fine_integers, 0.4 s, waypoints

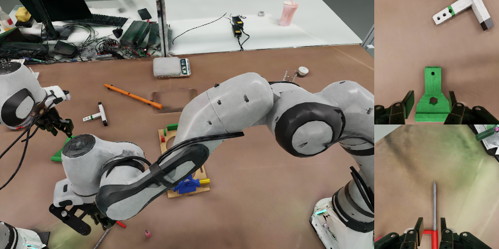R 43 245 87, -18 12 -98, 58 81 -1, 29. L 407 441 87, 7 -2 -100, -21 -98 1, 56. Camera -202 3 857, 62 -6 -79, -10 -99 0
4297,24491,8715,-8939,-27894,-863,2903,40704,44075,8744,31073,-3360,1056,5592

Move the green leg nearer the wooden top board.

3417,25527,4339,-9222,-27690,-943,2917,40717,44029,4138,31193,-3523,953,5525
